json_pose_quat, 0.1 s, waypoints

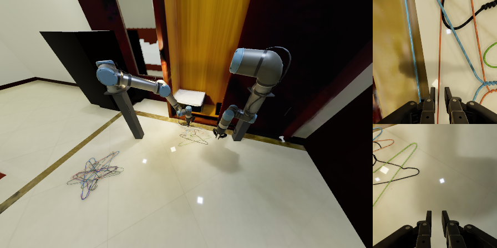R -233 -292 293, 10 4 -99, -51 -85 -8, 20. L 201 -6 26, 0 0 -100, -92 39 0, 18. Camera -891 -8 1075, 73 2 -68, 3 -100 0
{"right": {"position": [-0.233, -0.292, 0.293], "rotation": [0.031, -0.962, 0.269, -0.045], "gripper": 0.020}, "left": {"position": [0.201, -0.006, 0.026], "rotation": [0.001, -0.552, 0.834, -0.002], "gripper": 0.018}}

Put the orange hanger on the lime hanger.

{"right": {"rotation": [0.029, -0.961, 0.270, -0.047]}, "left": {"position": [0.201, -0.007, 0.023], "rotation": [0.001, -0.551, 0.835, -0.003], "gripper": 0.019}}
